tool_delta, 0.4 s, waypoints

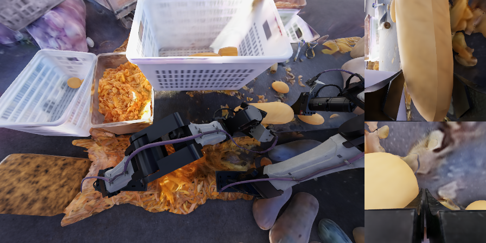R 528 545 242, -30 84 45, 95 29 10, 0. L 309 515 214, 83 42 37, -12 77 -63, 71. Camera 564, 0 95 32, 100 0 0

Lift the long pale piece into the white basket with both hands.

R482434515515488499500 L513470458515498497493
